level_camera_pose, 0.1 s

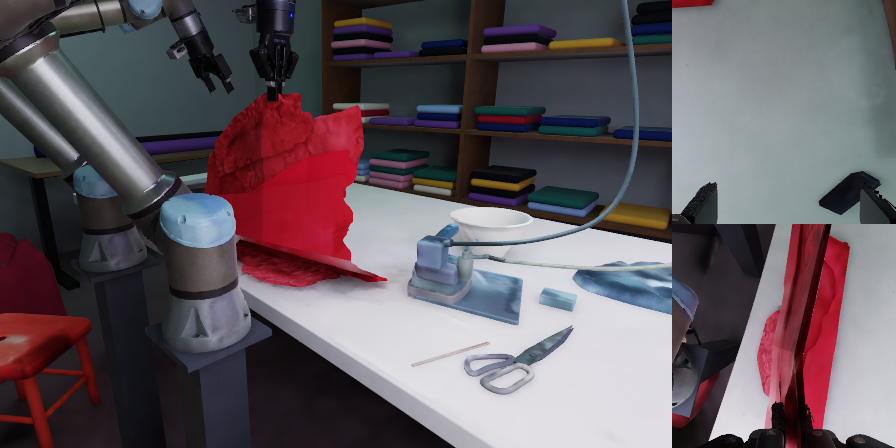R -125 4 940, -4 100 3, 50 0 87, 9. L -333 -3 1333, 31 88 35, -73 -1 68, 88. Camera 411, 0 29 96, 100 0 0
R469501485496600503550500587009 L417499583531588535427499568088

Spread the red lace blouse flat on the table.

R471498487496600504550498587000
